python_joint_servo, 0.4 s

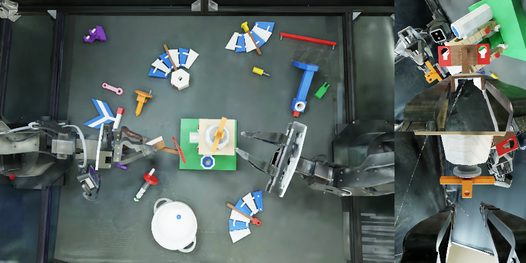R joints 15 -8 65 -139 64 -21, 25 -87 206, 35 94 0, -94 35 0, 27. L joints 11 -22 66 36 -25 87, 20 111 158, -7 -92 -39, 44 32 -84, 29. Camera 2 -4 694, 9 2 -100, 1 -100 -2
right.servo_j([0.260, -0.135, 1.129, -2.425, 1.120, -0.365])
right.gripper.move(0.027)
left.servo_j([0.197, -0.389, 1.154, 0.629, -0.436, 1.510])
left.gripper.move(0.029)

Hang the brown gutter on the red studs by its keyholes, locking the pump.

right.gripper.move(0.028)
left.servo_j([0.207, -0.362, 1.190, 0.629, -0.428, 1.845])
left.gripper.move(0.000)
